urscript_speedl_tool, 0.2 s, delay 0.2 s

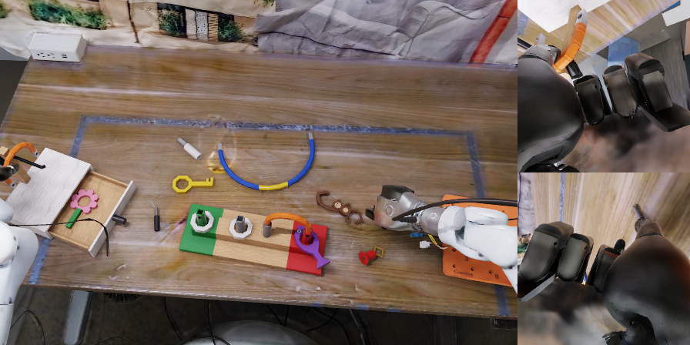R 305 1051 520, 23 87 44, 88 0 -47, 26, tips 0 -143 243, -1 -179 243, 9 -146 145, 33 -145 138, 48 -147 128. L -544 935 585, 18 87 46, -93 0 37, 10, tips -33 158 228, -33 176 227, -13 155 133, 7 158 128, 24 168 121. Camera 1105, 0 86 52, 100 0 0

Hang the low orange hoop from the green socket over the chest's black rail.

speedl(in_tool([0.000, 0.000, 0.000, 0.00, 0.00, 0.00]), a=5) # right
rq_move(176) # right
set_thumb([0.000, 0.000, 0.000]) # right
set_index([0.000, 0.000, 0.000]) # right
set_middle([0.000, 0.000, 0.000]) # right
set_ring([0.000, 0.000, 0.000]) # right
set_little([0.000, 0.000, 0.000]) # right
speedl(in_tool([-0.002, 0.000, 0.000, 0.01, -0.01, -0.01]), a=5) # left
rq_move(180) # left
set_thumb([-0.015, -0.030, 0.013]) # left
set_index([-0.010, 0.036, 0.013]) # left
set_middle([0.000, 0.000, 0.000]) # left
set_ring([0.000, 0.000, 0.000]) # left
set_little([0.000, 0.000, 0.000]) # left
